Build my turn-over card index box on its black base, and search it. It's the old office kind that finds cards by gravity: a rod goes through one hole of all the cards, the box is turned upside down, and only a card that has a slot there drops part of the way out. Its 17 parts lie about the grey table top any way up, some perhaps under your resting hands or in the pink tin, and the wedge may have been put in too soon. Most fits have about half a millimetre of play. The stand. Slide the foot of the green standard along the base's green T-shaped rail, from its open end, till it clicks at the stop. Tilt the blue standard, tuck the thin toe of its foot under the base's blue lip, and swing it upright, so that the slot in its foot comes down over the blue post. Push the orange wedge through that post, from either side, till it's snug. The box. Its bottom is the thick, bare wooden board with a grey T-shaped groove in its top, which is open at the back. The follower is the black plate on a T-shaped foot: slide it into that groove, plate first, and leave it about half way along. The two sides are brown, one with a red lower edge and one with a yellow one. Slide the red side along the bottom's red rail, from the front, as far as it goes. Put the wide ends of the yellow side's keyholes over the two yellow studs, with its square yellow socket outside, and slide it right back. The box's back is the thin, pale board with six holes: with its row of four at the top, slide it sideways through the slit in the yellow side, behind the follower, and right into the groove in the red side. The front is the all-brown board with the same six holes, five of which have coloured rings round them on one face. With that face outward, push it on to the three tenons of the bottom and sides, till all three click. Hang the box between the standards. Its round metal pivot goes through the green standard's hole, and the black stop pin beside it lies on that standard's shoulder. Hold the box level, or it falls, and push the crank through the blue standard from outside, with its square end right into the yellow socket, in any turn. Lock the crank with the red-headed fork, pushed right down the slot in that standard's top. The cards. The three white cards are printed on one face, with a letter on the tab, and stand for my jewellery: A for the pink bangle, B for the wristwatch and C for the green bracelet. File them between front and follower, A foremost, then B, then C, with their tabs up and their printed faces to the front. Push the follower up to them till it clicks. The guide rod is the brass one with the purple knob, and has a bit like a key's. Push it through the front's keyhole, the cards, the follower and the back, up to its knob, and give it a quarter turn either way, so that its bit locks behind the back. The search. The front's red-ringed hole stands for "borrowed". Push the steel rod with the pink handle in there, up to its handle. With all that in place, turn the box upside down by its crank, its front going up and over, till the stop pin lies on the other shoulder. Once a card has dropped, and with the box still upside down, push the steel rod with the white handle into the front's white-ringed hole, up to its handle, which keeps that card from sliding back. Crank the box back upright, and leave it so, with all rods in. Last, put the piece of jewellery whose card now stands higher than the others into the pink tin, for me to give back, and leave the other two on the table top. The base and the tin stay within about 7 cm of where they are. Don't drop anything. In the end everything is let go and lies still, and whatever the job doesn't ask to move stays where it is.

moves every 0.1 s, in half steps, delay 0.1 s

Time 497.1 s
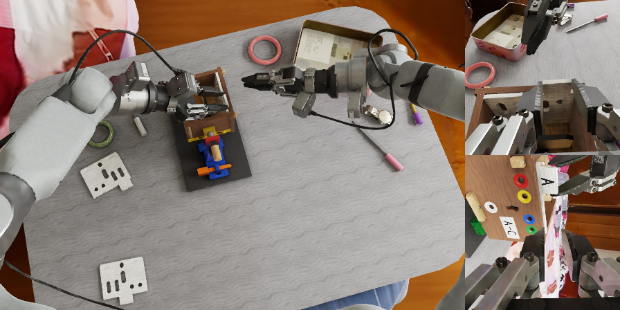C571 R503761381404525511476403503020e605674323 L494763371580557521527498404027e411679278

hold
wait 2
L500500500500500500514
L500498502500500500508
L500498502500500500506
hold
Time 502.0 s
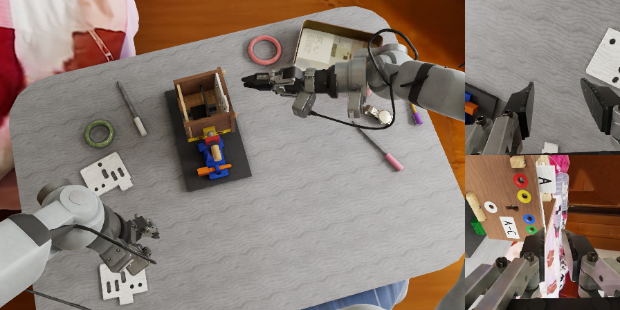C571 R503761381404525511476403503020e605674323 L454777297521597507424521439044e390651236

L490514452505516509500
L488514453506516511500
L477520447513522519500
L490516452506514511500
L493516450504514511500e498500479
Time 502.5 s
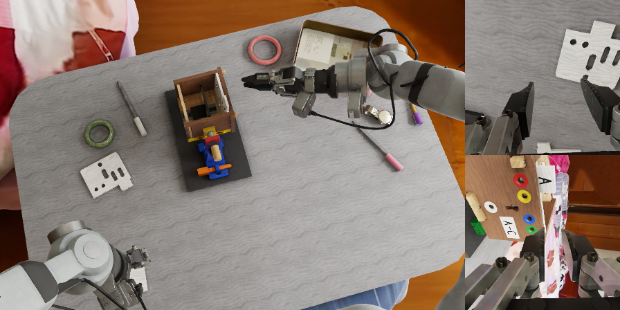C571 R503761381404525511476403503020e605674323 L448781287510599514412515455044e387653228

L477520449511520518500e495504469
L489516449504516511500
L494514454503512509500
L484514465508514512500
L490516456505512509500
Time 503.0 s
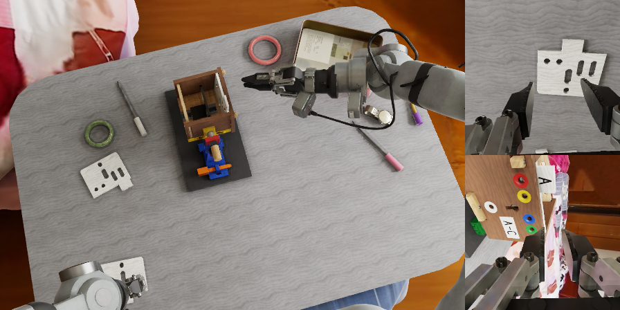C571 R503761381404525511476403503020e605674323 L444785277500598520405507468044e386654222

L492512466503510507500
L494514479503506505500
L496516487501504504500
L498518487e501502518
L497516493500504502500
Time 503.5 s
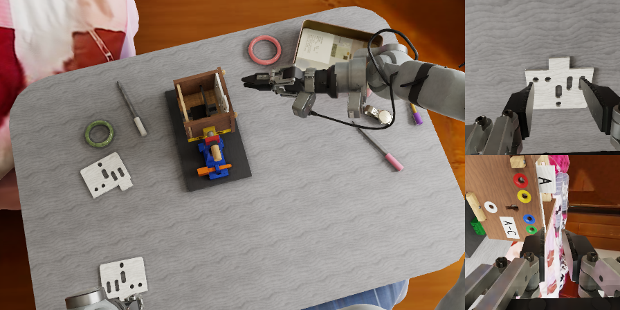C571 R503761381404525511476403503020e605674323 L442789270496597524403502476044e385657218

L495514495
L493516493502502502500
L495514495
L497510493
L498504498
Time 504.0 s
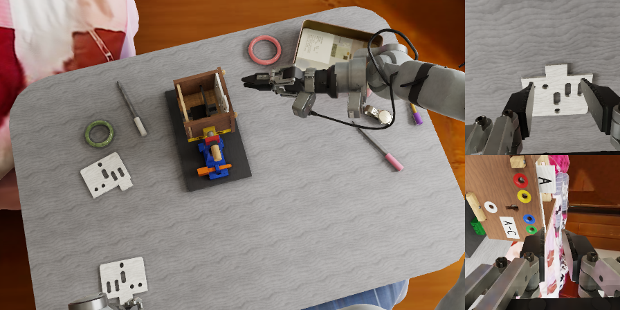C571 R503761381404525511476403503020e605674323 L441792269495597525402500479044e385658221

hold
hold
L497520504500502502500
L495534507
L495532505
L497526506
